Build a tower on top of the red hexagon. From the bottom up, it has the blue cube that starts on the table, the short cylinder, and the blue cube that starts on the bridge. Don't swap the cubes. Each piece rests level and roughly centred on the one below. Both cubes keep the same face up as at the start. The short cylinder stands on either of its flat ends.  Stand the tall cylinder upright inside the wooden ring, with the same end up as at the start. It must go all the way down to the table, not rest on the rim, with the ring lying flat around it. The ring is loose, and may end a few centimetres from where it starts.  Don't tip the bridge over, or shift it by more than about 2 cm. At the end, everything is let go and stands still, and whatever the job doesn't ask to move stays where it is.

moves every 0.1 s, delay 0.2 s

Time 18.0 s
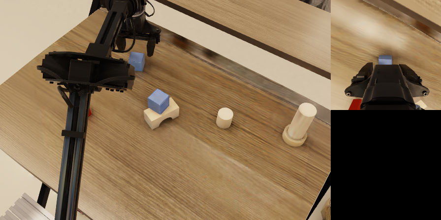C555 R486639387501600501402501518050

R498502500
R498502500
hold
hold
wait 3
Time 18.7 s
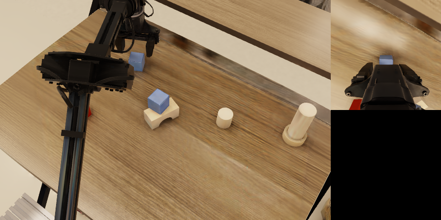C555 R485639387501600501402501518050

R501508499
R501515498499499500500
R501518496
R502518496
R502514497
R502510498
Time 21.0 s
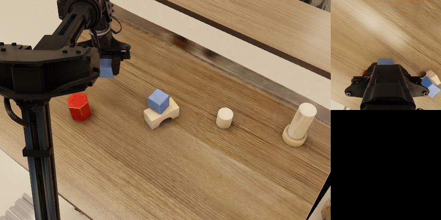C555 R471634368501600499400501503029

R482488483502496500490
R485492485501497500490
R487496485
R486496486501498500490
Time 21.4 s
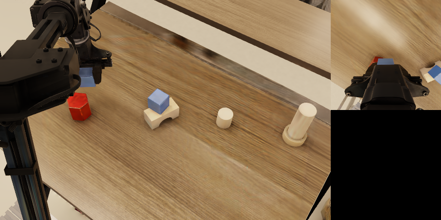C555 R464631360501600499400501496029

R488495489
R493500494
R496504498
R498505500
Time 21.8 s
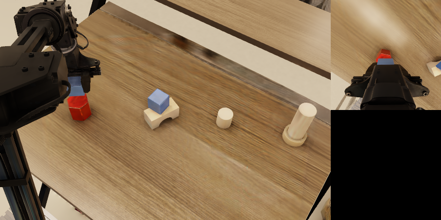C555 R459631355501600499400501493029

R497506500
R498506500500500500490
R498506499
R498506499
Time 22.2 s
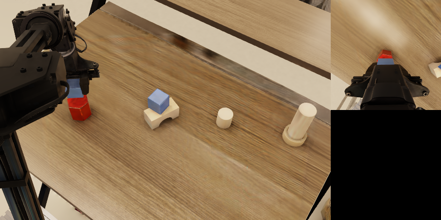C555 R459633356501600501400501494029

R498503499
hold
hold
hold
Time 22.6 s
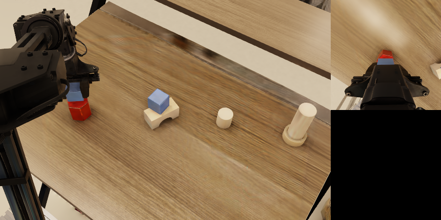C555 R459634355501600500400501493029

R499503500
R500506500
R500507499
R500507499498500500490
R500507500
R500505500
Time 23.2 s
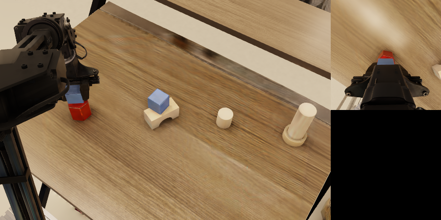C555 R459637355501600500400501493029

hold
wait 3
R500500501500500500514
R500500500500500500511
R500501500500500500509
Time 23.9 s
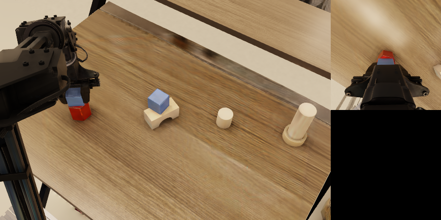C555 R459638355501600499400501493030

hold
hold
hold
R500485502501500500512
R500470503502500500512
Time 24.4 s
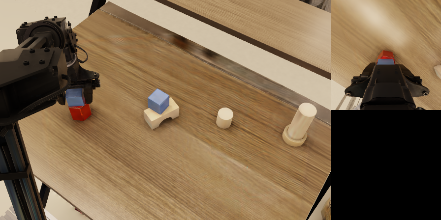C555 R459638355501600499400501493039

R511460502502501500507
R522454502
R531470499501501501500
R540487497
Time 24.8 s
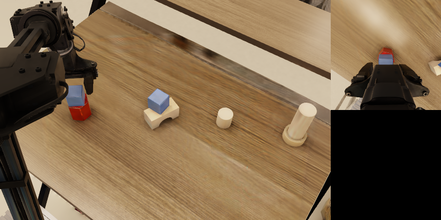C555 R460627355501600499400501492050

R542496495499503501500
R526497496
R525501497
R531505498
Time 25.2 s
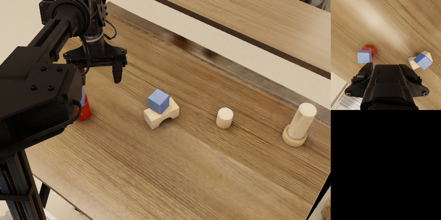C555 R475623354502600500400502494050

R536508499500502500500
R530505499501504500500
R529506499
R533506498
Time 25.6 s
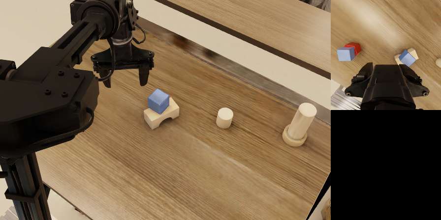C555 R486625353502600500400502495050

R538508497
R530504498500503501500
R528504498500503501500
R532505497
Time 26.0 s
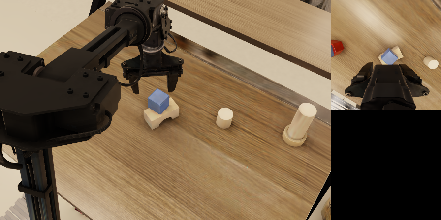C555 R498627352502600499400502495050

R537507496499503501500
R528505496499503501500
R526506498
R531507498500501501500
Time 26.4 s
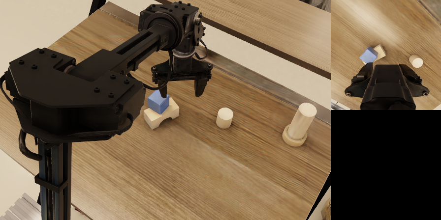C555 R510630351503600499400503496050

R535508497
R526506496500503502500
R520507497500503501500
R518508498
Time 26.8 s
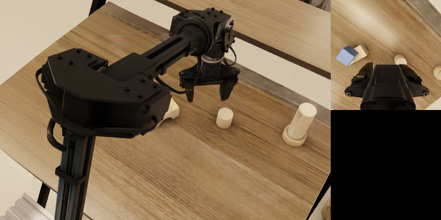C555 R522632350503600500400503497050

R517508499
R515507498501501501500
R511505498
R505505498
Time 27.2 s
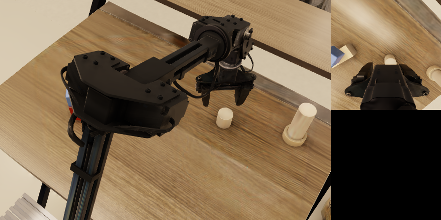C555 R527635350503600499400503497050

R501506499
R500507499
R500508498
R499509497499501502500
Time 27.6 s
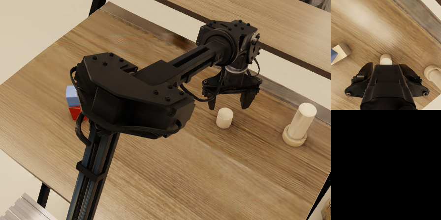C555 R529637350503600500400503497050

R499508497
R500505498
R500502498
hold
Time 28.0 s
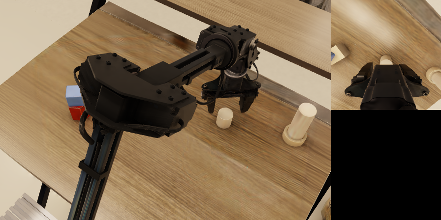C555 R529639350503600499400503497050

hold
hold
R499508499
R499515499
R499518498
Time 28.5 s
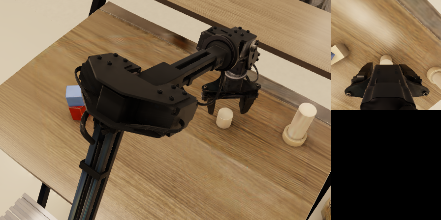C555 R529640350502600500400502498050

R499518497
R499514498
R499510498
R499505499499500501460
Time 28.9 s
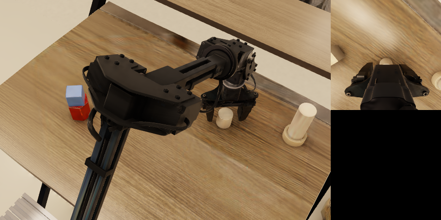C555 R529646349502600500400502498050

R499502499500500501460
R500500500500500501463
R500500500500500500472
R500500500500500500473
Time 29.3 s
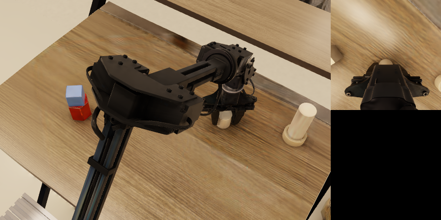C555 R528648349502600499400502497028

R500500499500500500473
R498485502
R498471505501499498490
R485464503
R474459503501499498490
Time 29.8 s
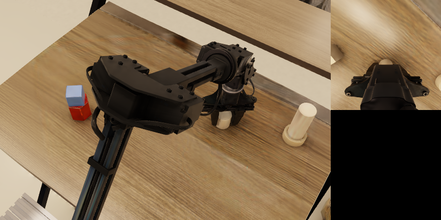C555 R528646348500600497400500497028

R466465503
R462476505
R463480503
R476486502
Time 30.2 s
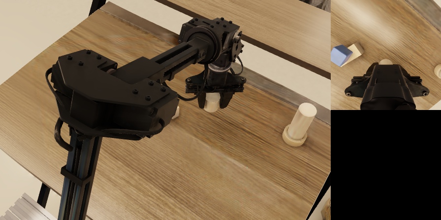C555 R518633350501600500400501499028

R475488503500498499490
R468488502
R462486502500497499490
R472489503500497499490
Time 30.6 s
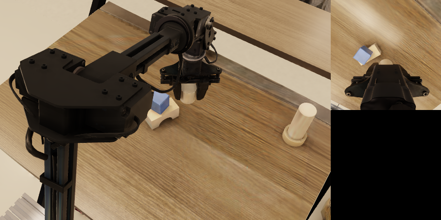C555 R507629351501600499400501499028

R473491502
R469491501
R463488502500498499490
R472491503501496499490
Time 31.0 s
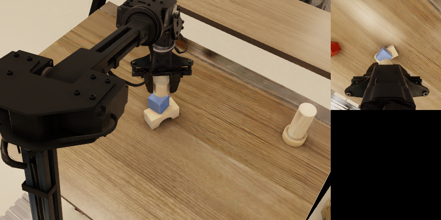C555 R496625352500600499400500499028

R473492502501497499490
R468492501
R464491501
R472493501500497499490
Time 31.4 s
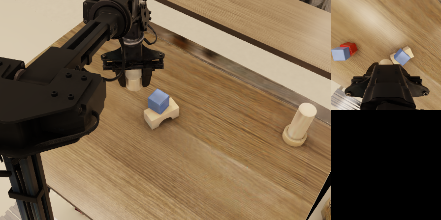C555 R484623353500600500400500498028

R473495502500497498490
R468496503
R466496504
R473497503500497499490
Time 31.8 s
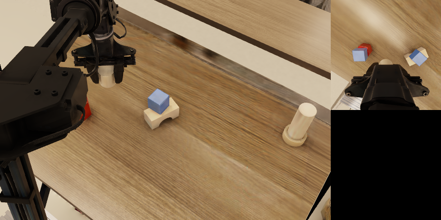C555 R473622354500600499400500497028

R480502502
R483506501
R485507501
R486507500
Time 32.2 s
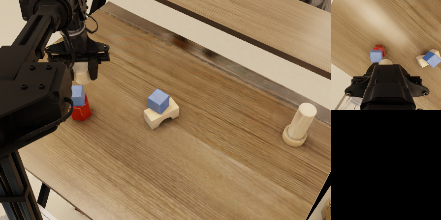C555 R464621355500600498400500495028

R489505501
R493505501
R496506501
R498508500
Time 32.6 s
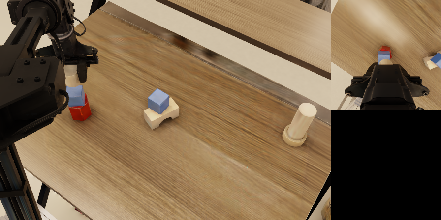C555 R459623355500600499400500495028

R498508499
R498508499
R498505499
R499502500
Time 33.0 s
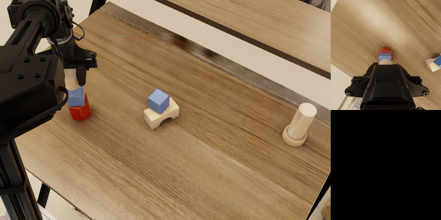C555 R459626355500600499400500495028

hold
hold
hold
hold
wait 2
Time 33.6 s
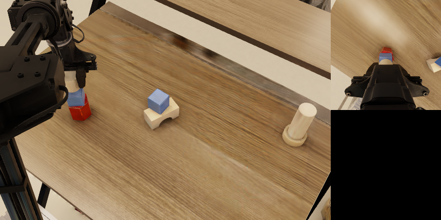C555 R459627355500600499400500495028

hold
hold
R500503500
R501506500
R501507499500499499490
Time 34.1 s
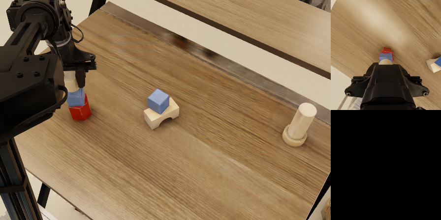C555 R459627356501600500400501495028

R501507499
R500506499
R500504499
R500503499
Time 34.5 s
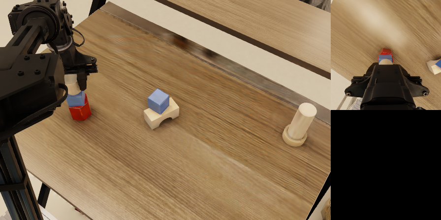C555 R459629355502600500400502494028

hold
hold
R500500500501500500514
R500500500501500500512
R500500499500500500510
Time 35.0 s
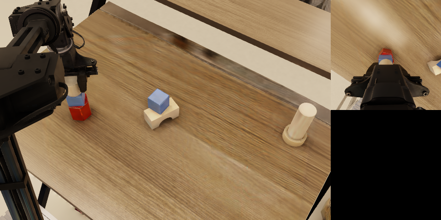C555 R459630355502600500400502494029

hold
hold
hold
R500486502501500500512
R500472503501500500512
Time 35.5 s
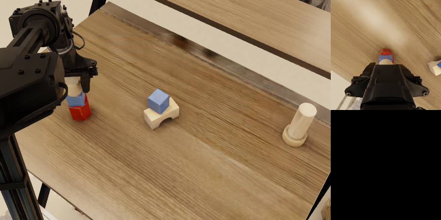C555 R459630355502600500400502494038

R508463503502507500507
R517456504503513501500
R528470502502516501500
R537484502502519502500
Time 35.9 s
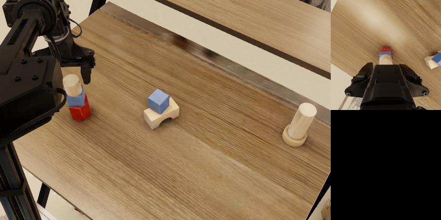C555 R460620355502600499400502499050

R528493500500514501500
R527502499499513501500
R530510499499516501500
R522509499499512501500
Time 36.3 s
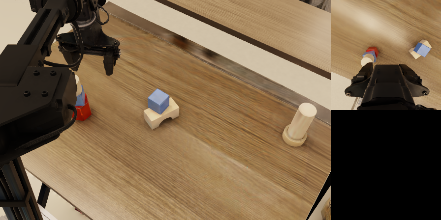C555 R471616355502600499402502519050

R528508499500514501500
R532510499500517501500
R523508499499512501500
R525510500500512501500
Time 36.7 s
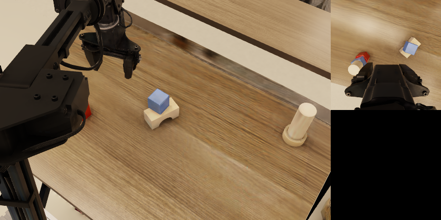C555 R482618354502600500407502537050

R528511502501514501500
R524510502501512501500
R521513499500510501500
R514515499500507501500
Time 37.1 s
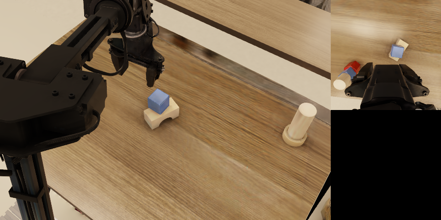C555 R492623354502600499415503552050

R510515499500506501500
R508513498500505502500
R506511498499504502500
R504509499500503501500
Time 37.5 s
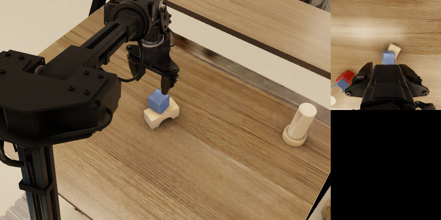C555 R496627354503600499418503557050

R502509500
R502509499
R502509499
R502509499500501502500
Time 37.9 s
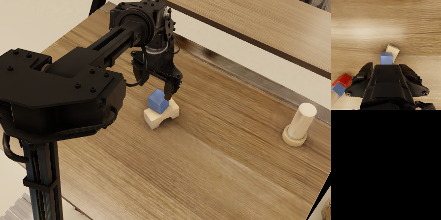C555 R497630354503600499418503558050

R502507499
R502504499
hold
hold
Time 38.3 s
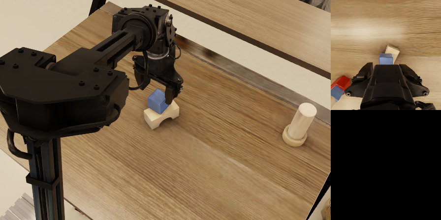C555 R497632353502600499419503558050

hold
R500508500
R500515500500500500500
R500518498
R500518499
